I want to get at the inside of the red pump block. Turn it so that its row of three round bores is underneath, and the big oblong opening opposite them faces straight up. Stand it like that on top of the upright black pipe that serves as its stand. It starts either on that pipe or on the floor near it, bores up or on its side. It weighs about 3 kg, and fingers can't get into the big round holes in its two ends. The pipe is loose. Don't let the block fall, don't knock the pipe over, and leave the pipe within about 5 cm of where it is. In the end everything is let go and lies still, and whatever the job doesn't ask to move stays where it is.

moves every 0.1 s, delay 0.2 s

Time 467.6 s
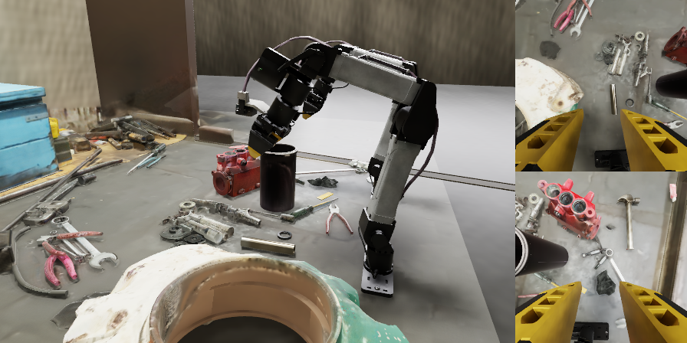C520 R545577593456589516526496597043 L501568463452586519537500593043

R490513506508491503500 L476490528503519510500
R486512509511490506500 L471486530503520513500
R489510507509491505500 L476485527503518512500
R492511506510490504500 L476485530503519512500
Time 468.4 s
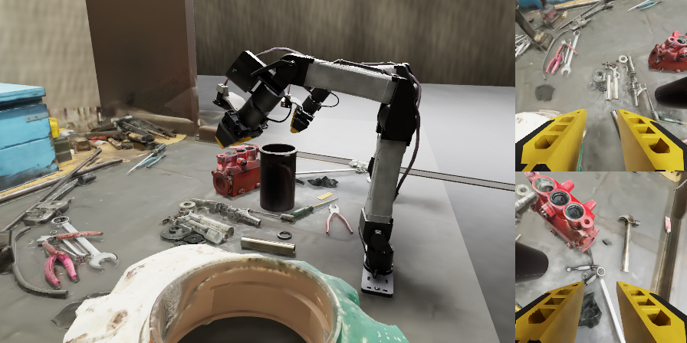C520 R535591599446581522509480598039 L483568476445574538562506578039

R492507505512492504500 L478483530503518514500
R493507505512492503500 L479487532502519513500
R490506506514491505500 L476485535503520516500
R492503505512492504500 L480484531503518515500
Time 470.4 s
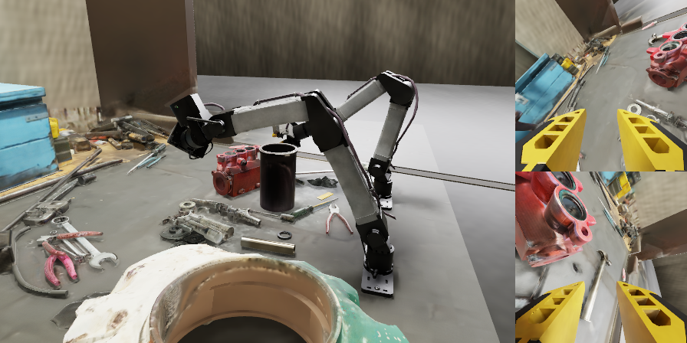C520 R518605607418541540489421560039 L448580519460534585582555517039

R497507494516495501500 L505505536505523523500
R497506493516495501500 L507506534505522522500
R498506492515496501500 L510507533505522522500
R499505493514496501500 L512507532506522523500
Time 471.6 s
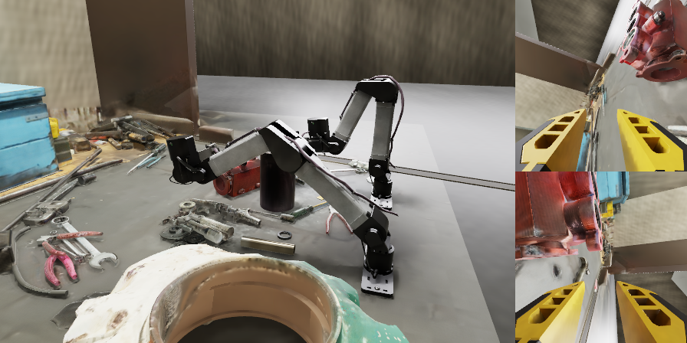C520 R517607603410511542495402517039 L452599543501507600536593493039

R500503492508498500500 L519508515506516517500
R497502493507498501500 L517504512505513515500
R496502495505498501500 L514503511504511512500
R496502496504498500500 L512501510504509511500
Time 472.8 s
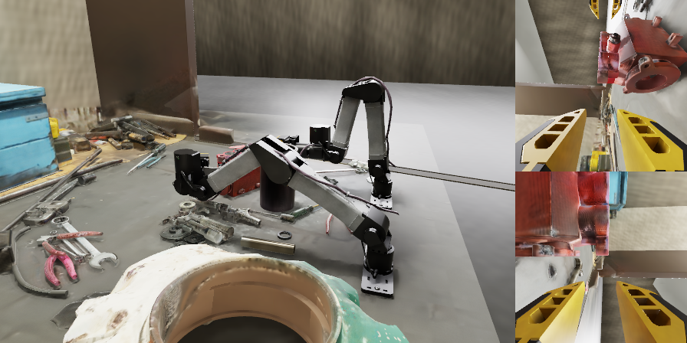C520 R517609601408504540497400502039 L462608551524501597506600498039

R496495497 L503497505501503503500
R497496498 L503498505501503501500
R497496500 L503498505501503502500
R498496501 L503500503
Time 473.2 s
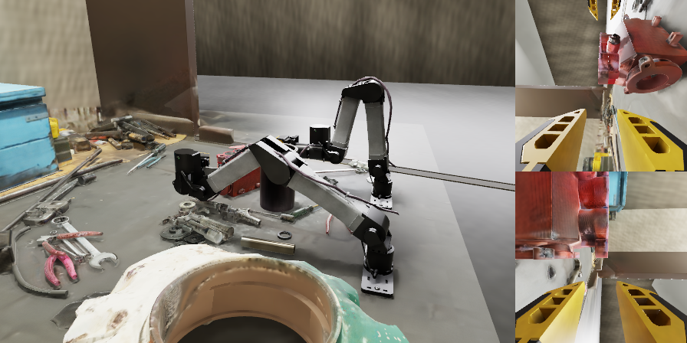C520 R516609600408503539497400501039 L462608551526500597503600499039

R498497501
R498496501
R498497501
R499498500
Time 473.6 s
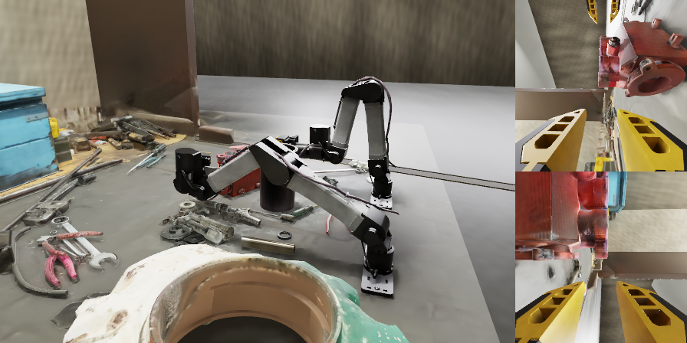C520 R516609600408503539497400500039 L463608552528500596502600499039

hold
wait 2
R490498503 L503499510
R482497506 L506499519500502500500
R484498506 L506499520
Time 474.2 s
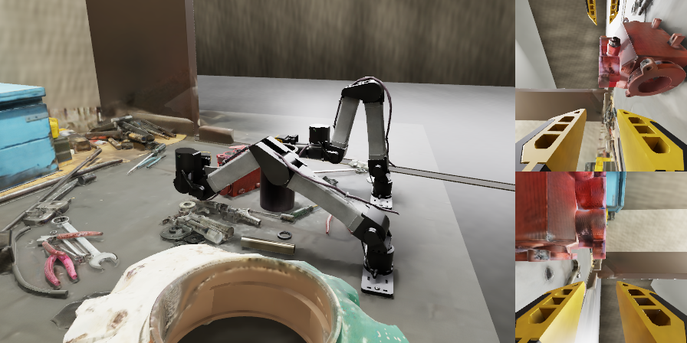C520 R515608600408502539498400500039 L463608552528500596502600499039

R487501506 L507500520
R488503505 L504501516
R487503505 L501500514
R490503505 L500500512
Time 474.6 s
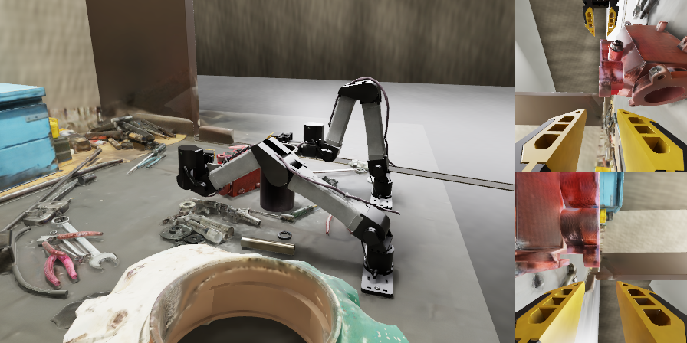C520 R510606602408500539499400499039 L466607558532500595502600499039

R493503505 L500500511
R494504504 L500500511
R494504504 L500501510
R493505505 L500501511
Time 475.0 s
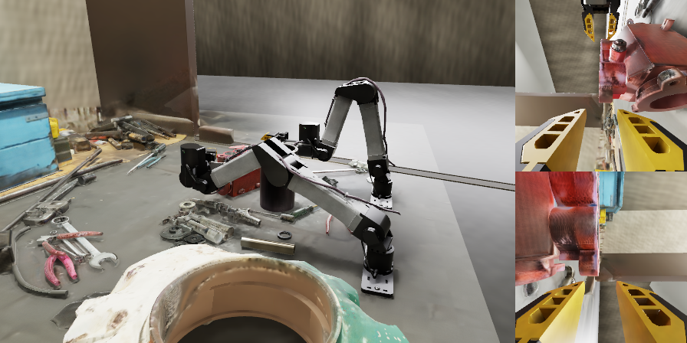C520 R506606603408500538499400499039 L467607562532500595503600499039

R493504505 L500501511
R496504504 L499500508
R499504502 L498500504
R500504502 L497500502
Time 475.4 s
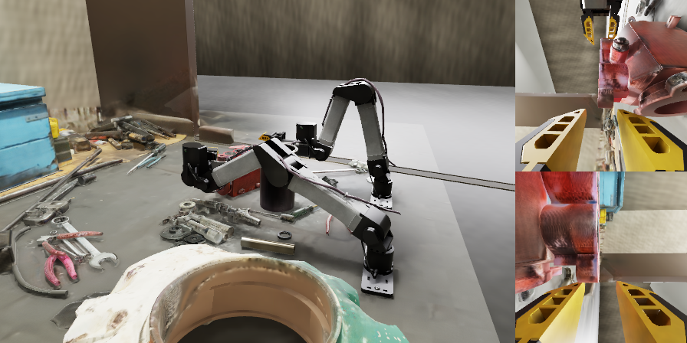C520 R504606604408500538499400499039 L468607565532500595503600499039

R500504502 L497500501
R500504502 L497500501
R500504502 L497500501
R501503501 L497500501
R501502501 L498500501
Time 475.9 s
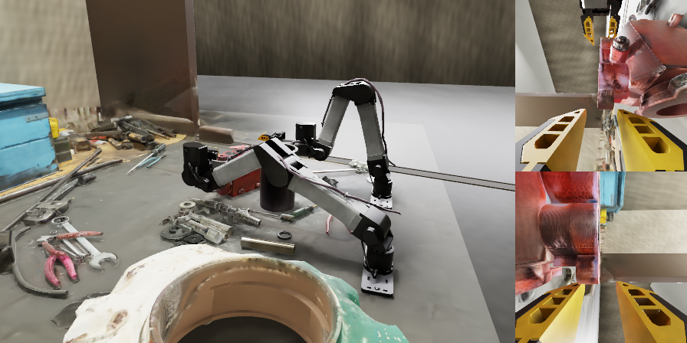C520 R503606604408501538499400500039 L468607565532500595502600499039

hold
hold
hold
hold
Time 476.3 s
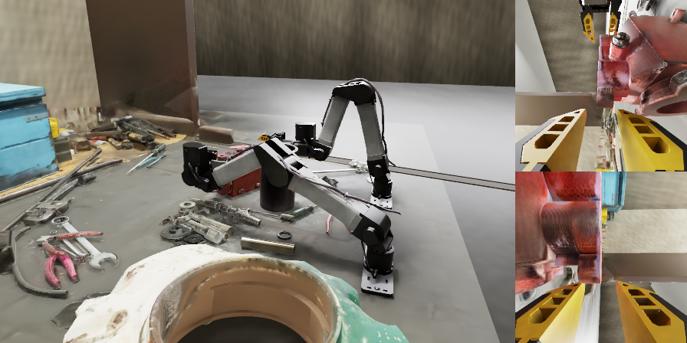C520 R504607605408502539498400500039 L467607565530500595502600499039

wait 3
R500504500 L501501502
R499506499 L502501504
R498505498 L504501506
R497501497 L505500507
R496497495 L506500507
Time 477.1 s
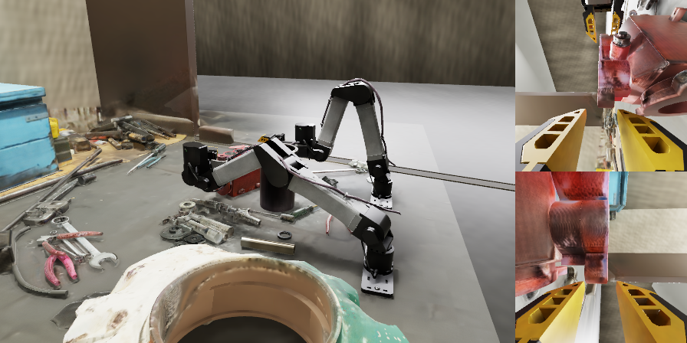C520 R503609605408503539497400500039 L467607566530500595502600499039

R494495494 L508500508
R492495494 L510500509
R490495491 L512500510
R490495491 L513500510
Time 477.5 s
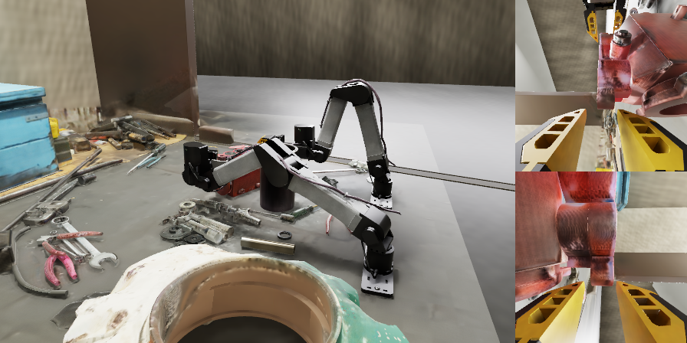C520 R503610604409504541496400500039 L467607567529500596502600499039

R490494489500497502500 L513501510
R490494487499496502500 L514501510
R490496487499495502500 L514502510
R490496487499494503500 L514503509499503499500
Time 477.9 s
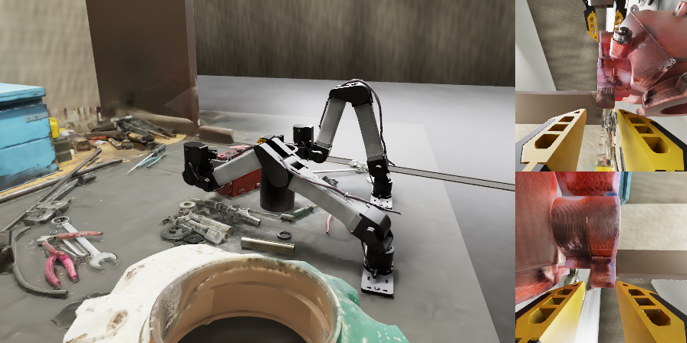C520 R503610605410504544496400500039 L467607567528500596502600499039

R490497486499494503493 L514504509499503499493
R490497486499494502493 L514504509499503499493
R490495486499493503500 L514503509500503499500
R490494485499493503500 L514501509500503500500
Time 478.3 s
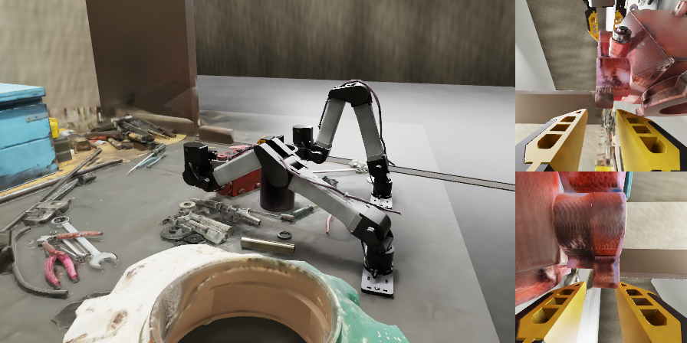C520 R503611605411504546495400500034 L467608567528501596502600499034

R490494485499493503468 L515502509500503499468
R490494485499493503468 L515502509500503499468
R491492486499493504491 L516494509501504500490
R492495486500493502500 L515494508500504500500
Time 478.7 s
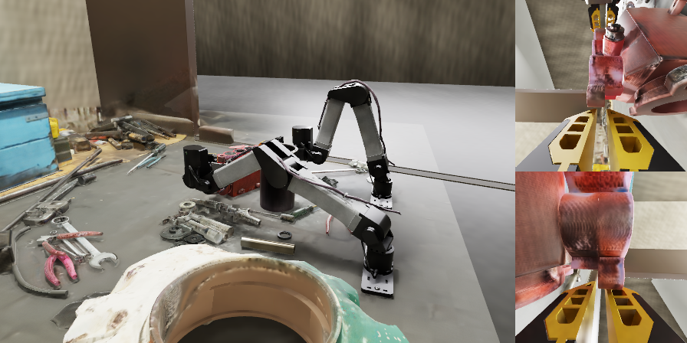C520 R502611606411504546495400500005 L466610567527501596502600499005

R492495486500493502500 L515495508500504499500
R492495486500493502500 L515495508500504500500
R492495486500493502500 L515495508500504499500
R492495486501493501500 L515494508500504500500
R492495486501493501500 L515495508500504499500
R492495486501493501500 L515495508500504500500
R496495489501493502500 L512494504500504500500
R499495491501493502500 L510494502500504500500
R501495492501493501500 L507494500500504500500
R501495493501493501500 L507494499500504500500
R503495494501493501500 L505493497500504500500
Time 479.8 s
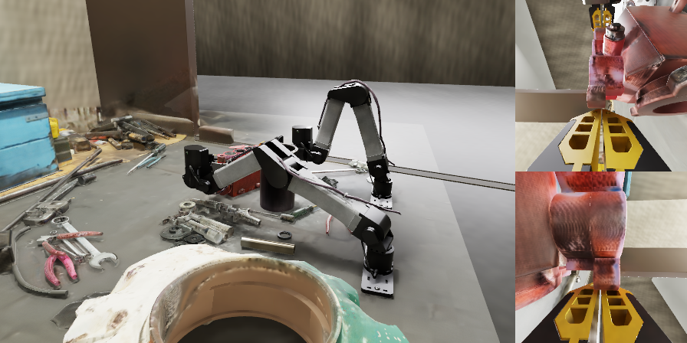C520 R502611606411504546497400501000 L466610567526500596502600499000

R506494496501494501500 L503493495500504500500
R508493498501494501500 L501492493500504500500
R509493498501495501500 L501492493500504500500
R509493498501497501540 L501491493500504500540
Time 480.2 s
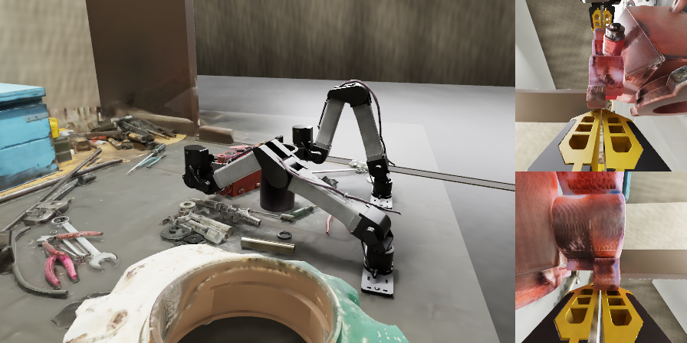C520 R502611605410503543497400501000 L466610567527500596502600499000

R509493498501498501540 L501491493500504500540
R509492499501498501528 L501491494500504501528
R509500500500499499506 L498491494501502501506
R509501502 L494490492
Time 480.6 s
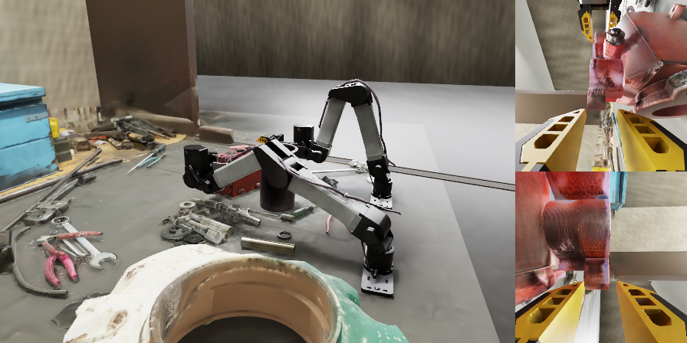C520 R502608605408501540499400500041 L467610567529501596504600498041

R509502504 L493493492
R507502504 L494495494
R505502503 L494497494
R503502504 L494497495
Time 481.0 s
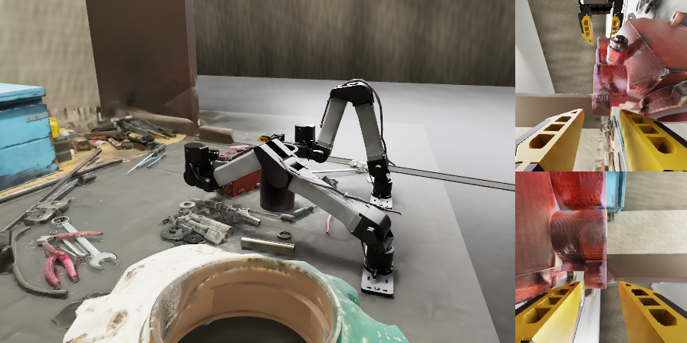C520 R503608603407501538499400500045 L469609568532501595503600498045

R502501504 L495498495
R502501504 L496498497
R501501503 L499499499
hold
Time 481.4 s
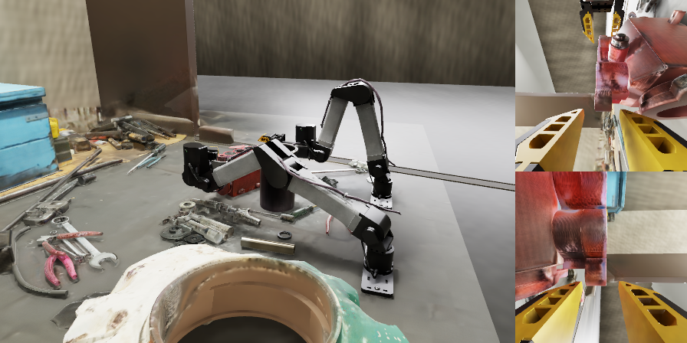C520 R504608603408502538498400500045 L467608566531500595503600499045

R499498500
R499498500
R499498500
R499498500
R499498500
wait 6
R499499499500500500489 L501500501500500500493
R499499499500500500489 L502500502500501500494
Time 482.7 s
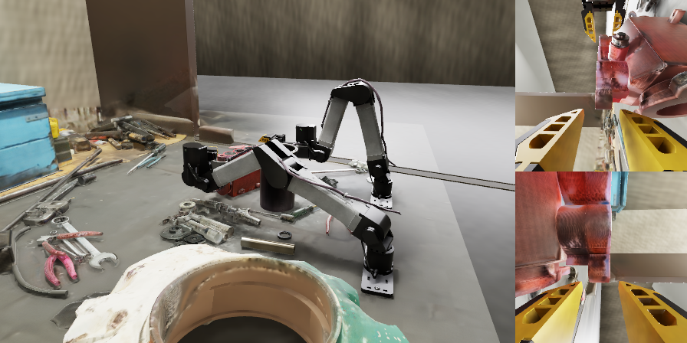C520 R504609604408503539497400501045 L467608566531500595503600499045

R498499497500501500494 L504500504
R497499494 L506500505
R496499492 L507500506500502500500
R495499490 L508500507
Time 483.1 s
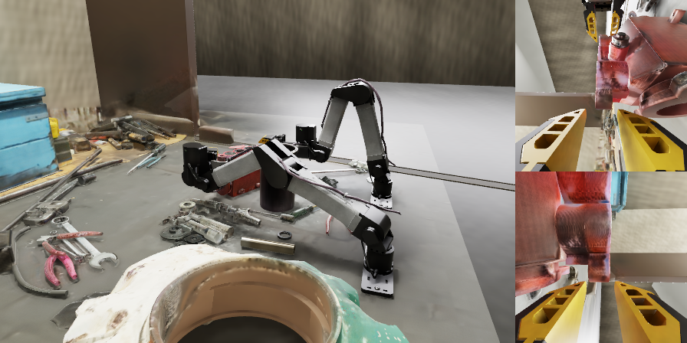C520 R504609604408503539497400500035 L467608566531500595502600499039

R495499491 L509500508
R496499492 L510500509500503500500
R494499495 L511500509
R493499498 L510500509
